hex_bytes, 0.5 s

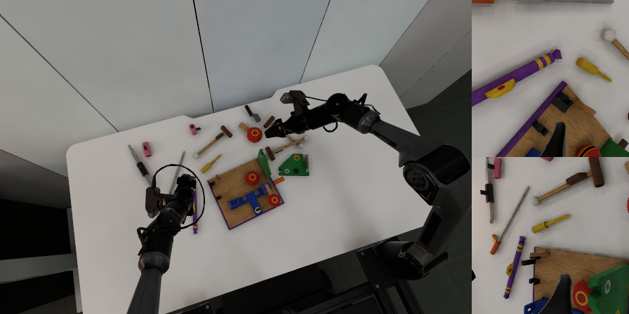R 131 739 321, -67 75 -2, 68 62 38, 80. L -137 766 143, 11 82 56, 14 -57 81, 63. Camera 916, 0 95 31, 100 0 0

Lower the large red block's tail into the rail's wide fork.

8E686E8B97E58A83A93397FA8077FA8008008005C2
